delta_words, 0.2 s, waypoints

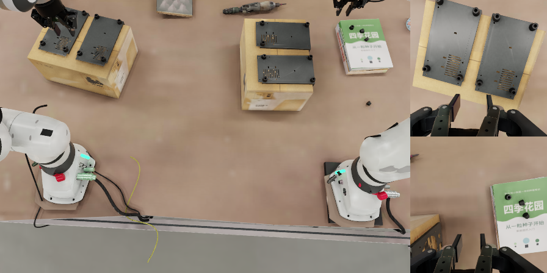R 526 994 839, 2 100 -3, 100 -2 -5, 32. L -452 911 681, 0 100 0, 100 0 -3, 44. Camera 1205, 1 94 33, 100 -1 0

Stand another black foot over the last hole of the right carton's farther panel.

R right 60 down 50 away 30 tipaway 1 ccw 1 tipleft 1 open 1 L left 1 tipaway 0 close 1
